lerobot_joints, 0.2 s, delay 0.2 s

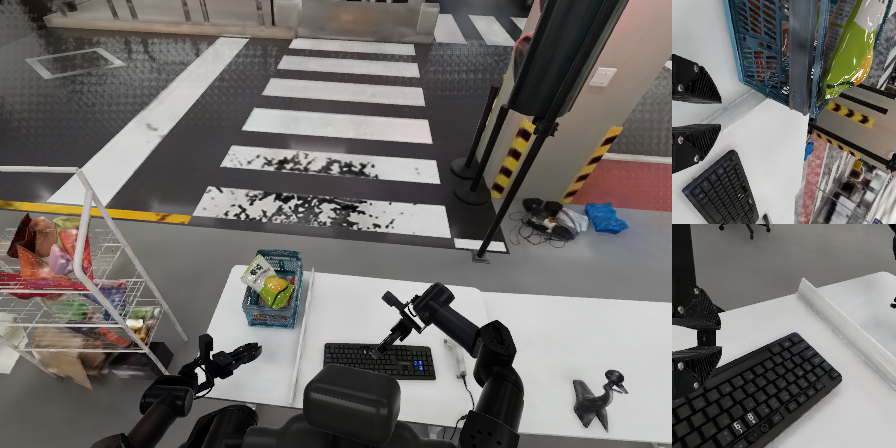R joints -69 -33 86 -67 -53 54 64, 406 -106 144, -39 60 -70, 68 -33 -65, 15. L joints 21 59 -8 -88 62 1 -40, 394 334 139, 63 -68 -38, -55 -73 41, 19. Camera -101 31 1332, 69 3 -72, 6 -100 2
{"right_j1.pos": -69.4, "right_j2.pos": -33.0, "right_j3.pos": 86.2, "right_j4.pos": -67.4, "right_j5.pos": -52.8, "right_j6.pos": 53.6, "right_j7.pos": 63.8, "right_grip.pos": 15, "left_j1.pos": 20.8, "left_j2.pos": 59.2, "left_j3.pos": -8.1, "left_j4.pos": -88.4, "left_j5.pos": 62.4, "left_j6.pos": 0.5, "left_j7.pos": -40.2, "left_grip.pos": 19}

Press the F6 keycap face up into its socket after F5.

{"right_j1.pos": -70.5, "right_j2.pos": -36.9, "right_j3.pos": 90.6, "right_j4.pos": -72.6, "right_j5.pos": -45.5, "right_j6.pos": 48.7, "right_j7.pos": 62.3, "right_grip.pos": 0, "left_j1.pos": 21.6, "left_j2.pos": 61.5, "left_j3.pos": -7.6, "left_j4.pos": -90.1, "left_j5.pos": 64.0, "left_j6.pos": 6.8, "left_j7.pos": -31.2, "left_grip.pos": 18}
